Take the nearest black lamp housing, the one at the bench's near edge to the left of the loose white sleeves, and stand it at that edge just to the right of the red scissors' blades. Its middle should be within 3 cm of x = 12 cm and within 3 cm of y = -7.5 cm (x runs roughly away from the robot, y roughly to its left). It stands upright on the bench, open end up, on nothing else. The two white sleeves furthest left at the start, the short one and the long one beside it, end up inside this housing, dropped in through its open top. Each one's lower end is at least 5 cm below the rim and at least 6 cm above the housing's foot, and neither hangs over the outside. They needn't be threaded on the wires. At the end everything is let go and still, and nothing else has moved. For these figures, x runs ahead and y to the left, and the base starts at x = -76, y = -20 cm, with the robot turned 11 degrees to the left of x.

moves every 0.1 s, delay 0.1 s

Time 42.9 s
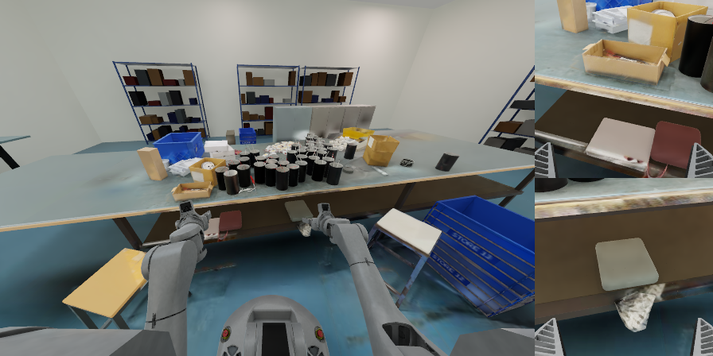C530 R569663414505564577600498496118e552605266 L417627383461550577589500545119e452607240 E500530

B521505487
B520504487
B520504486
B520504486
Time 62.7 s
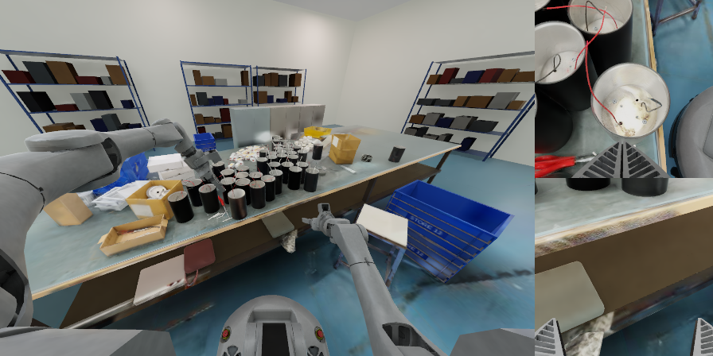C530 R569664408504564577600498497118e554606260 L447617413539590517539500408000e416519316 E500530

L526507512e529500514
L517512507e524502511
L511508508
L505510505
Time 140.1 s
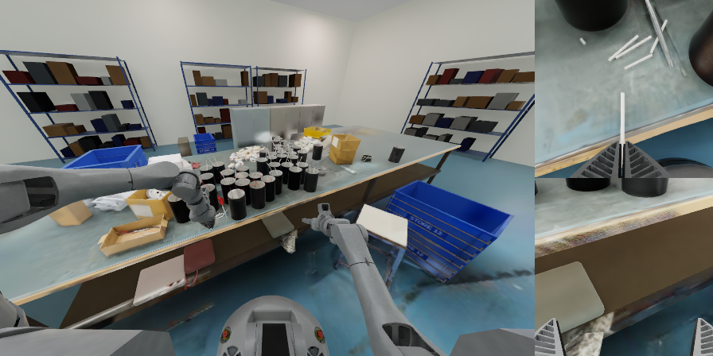C530 R569664408504564577600498497118e554606261 L430648384496595531599499513001e394526298 E500530

L510469511
L510469511502501501500
L509469511e504481503
L510469510e505478504
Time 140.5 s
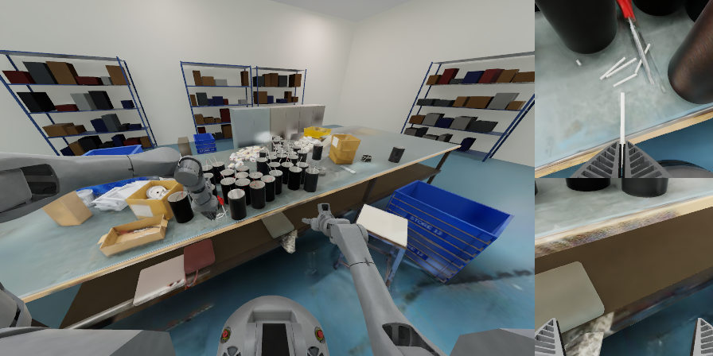C530 R569664408504564577600498497118e554606261 L435637386496595530599500512001e395520299 E500530

L510463516503500500500
L509465514503499500500
L509469511
L511469511e509478504
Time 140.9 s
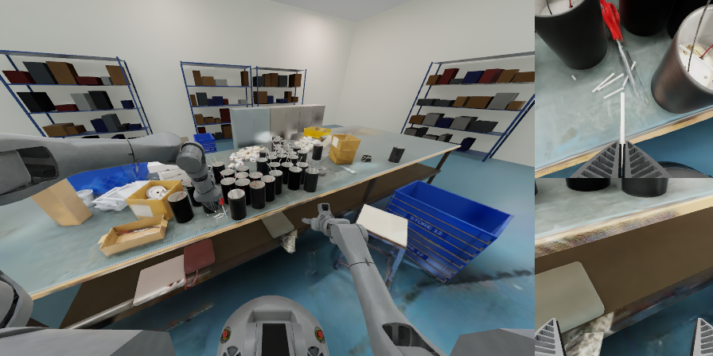C530 R569664408504564577600498497118e554606261 L439625389496595531599500513001e398513301 E500530

L514473512502500501500e512476507
L519469518504500501500
L523479516
L524488513
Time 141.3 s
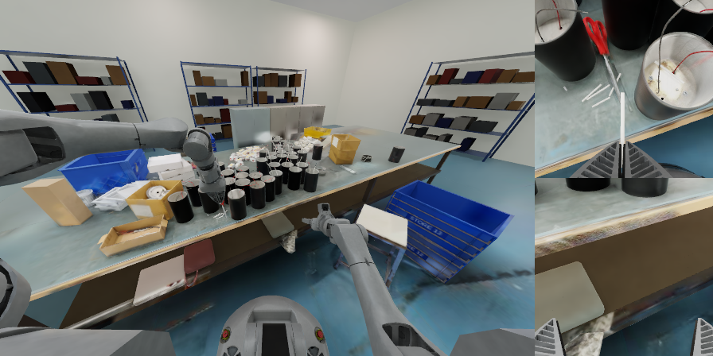C530 R569664408504564577600498497118e554606261 L448617393496594533599500512001e404507305 E500530

L526494512e522485514
L526496512e525484514
L524491514
L519494511
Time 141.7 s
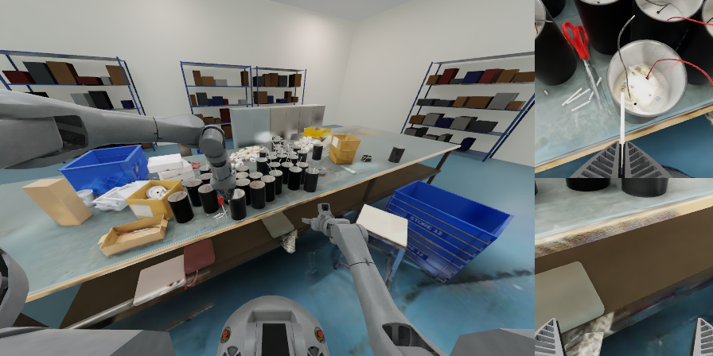C530 R569664408504564577600498497118e554606261 L456616396496594533599500512002e410504309 E500530

L509498507
L502499504e506493501
L498500503e503494500
L501495506
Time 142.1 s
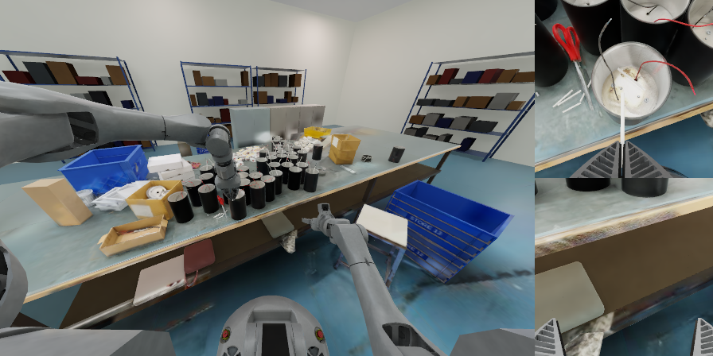C530 R569664408504564577600498497118e554606261 L458616396495594533599501512002e413502310 E500530

L501497504
L500498504
L499500502
hold
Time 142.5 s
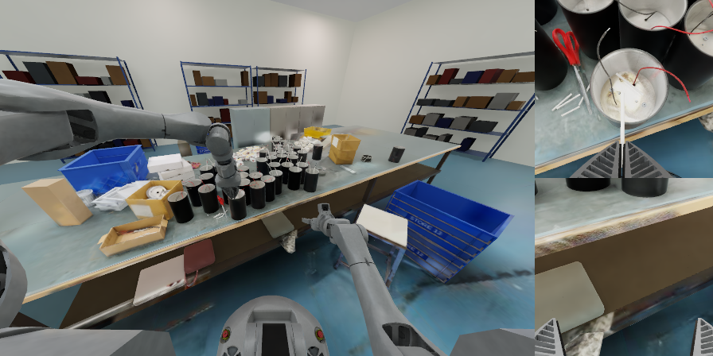C530 R569664408504564577600498497118e554606261 L459616398496594534599500513002e415502311 E500530

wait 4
L499500508
L499501516
L498504520
L499505523e526497512
L499508521e527498512
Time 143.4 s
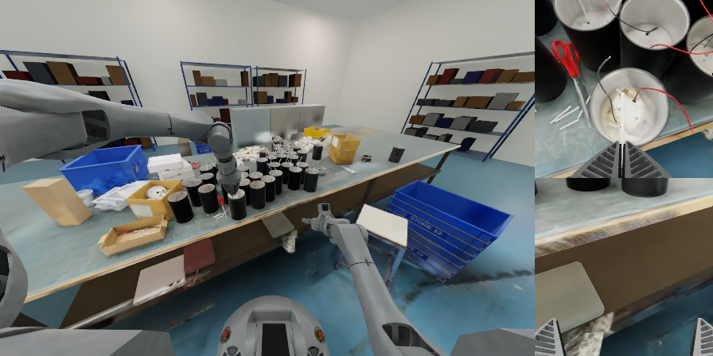C530 R569664408504564577600498497118e554606261 L457618406495594534599500513002e419502314 E500530

L503505520
L502511510
L500518503
L500518500
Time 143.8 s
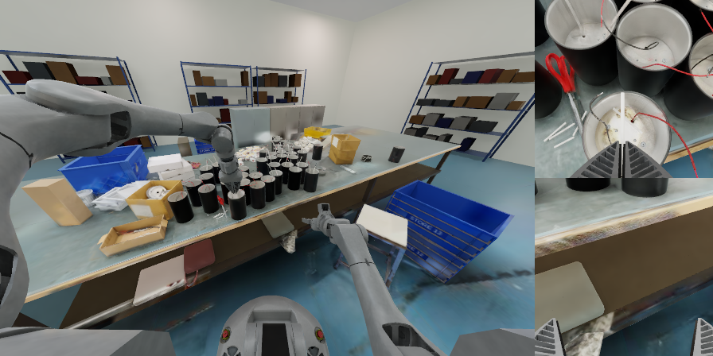C530 R569664408504564577600498497118e554606261 L458621412496594535599500513002e426504317 E500530

L499516498
L499510498
L499505499
L499502500
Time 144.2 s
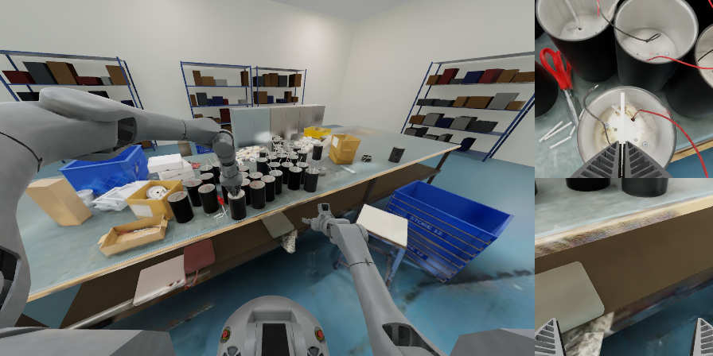C530 R569664408504564577600498497118e554606261 L458624412496594534599500512002e427506318 E500530

L499502500
hold
hold
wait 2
L500500500500500500513
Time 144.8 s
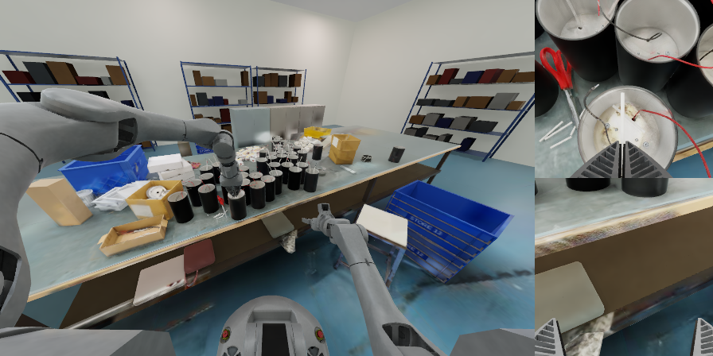C530 R569664408504564577600498497118e554606261 L458624412496594534599500512004e427506318 E500530

L500500500500500500513
L500500500500500500508
hold
hold
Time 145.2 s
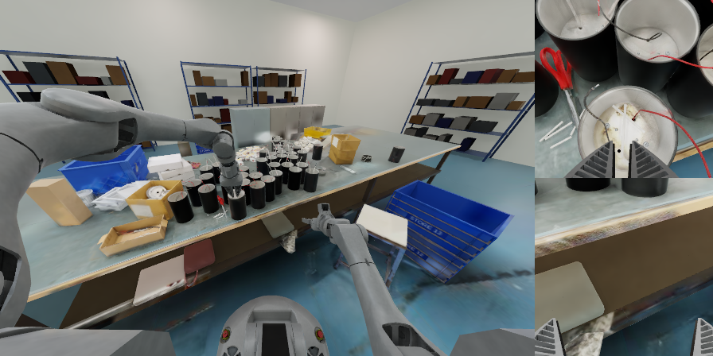C530 R569664408504564577600498497118e554606261 L458624412496594534599500512013e427505318 E500530

hold
L500493500
L500485500
L501472493
L504464485
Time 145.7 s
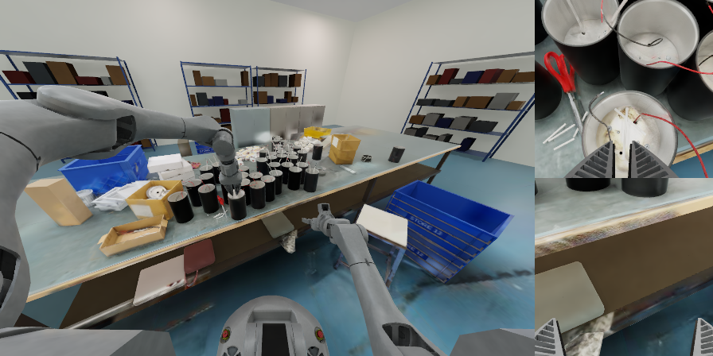C530 R569664408504564577600498497118e554606261 L457617410495594534599501513013e425502316 E500530

L504460484
L503461484
L502471488
L502480493e501479491
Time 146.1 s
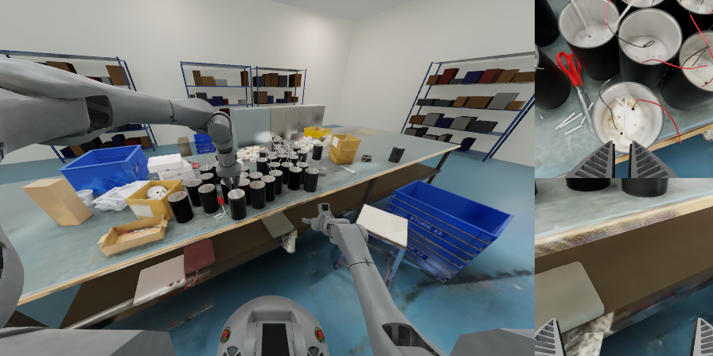C530 R569664408504564577600498497118e554606261 L458606405495594534599501512013e422496312 E500530

L502490496e505484495
L505489501
L504496499
L503499499
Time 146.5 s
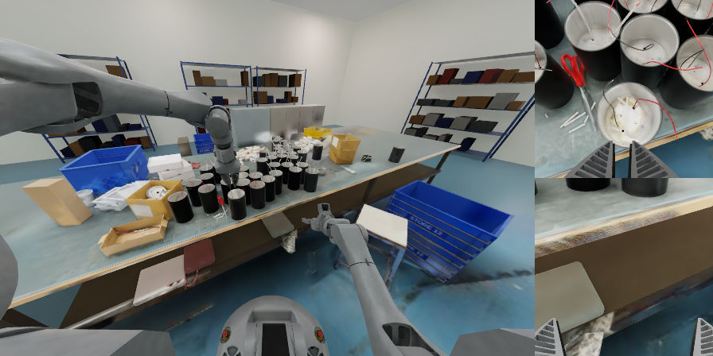C530 R569664408504564577600498497118e554606261 L458603404495594534599501512013e422492311 E500530

L502500499
L502500499
hold
hold
hold
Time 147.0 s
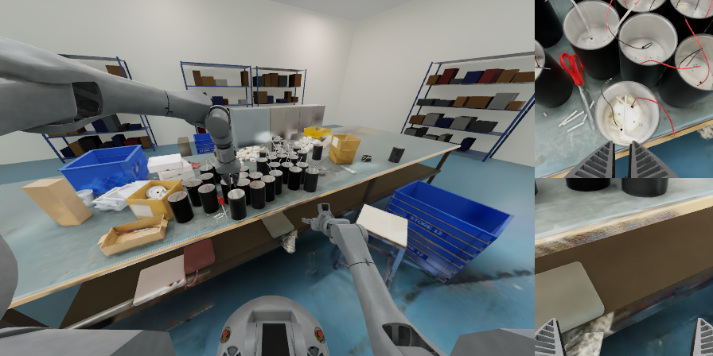C530 R569664408504564577600498497118e554606261 L458603404495594534599500512013e422492311 E500530

hold
hold
hold
hold
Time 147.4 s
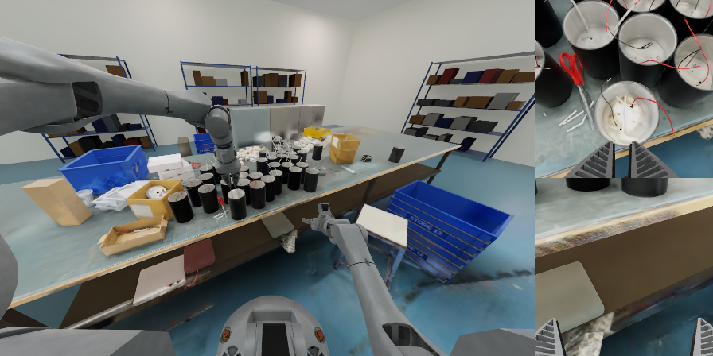C530 R569664408504564577600498497118e554606261 L458603404495594534599500512013e422492311 E500530

hold
hold
hold
hold
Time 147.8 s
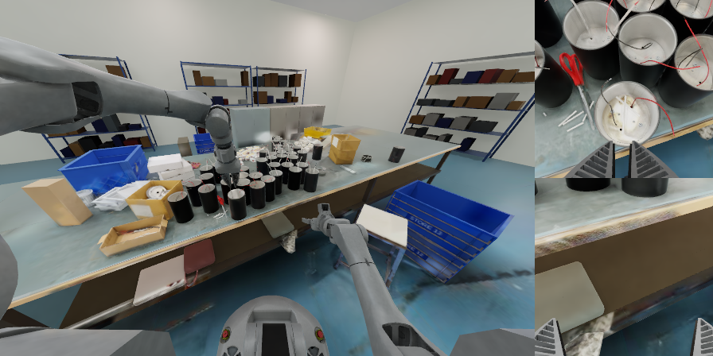C530 R569664408504564577600498497118e554606261 L458603404495594534599500512013e422492311 E500530

hold
hold
hold
hold
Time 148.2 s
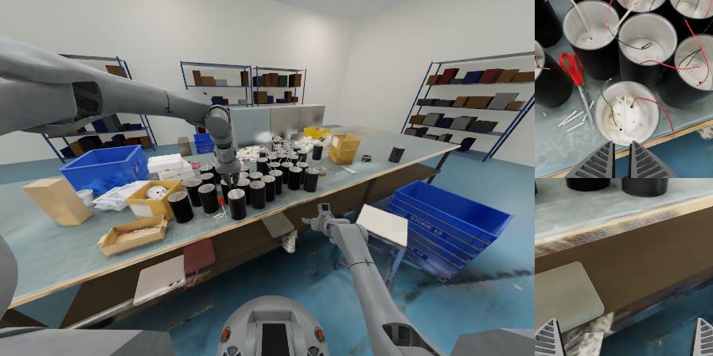C530 R569664408504564577600498497118e554606261 L458603404495594534599500512013e422492311 E500530

done
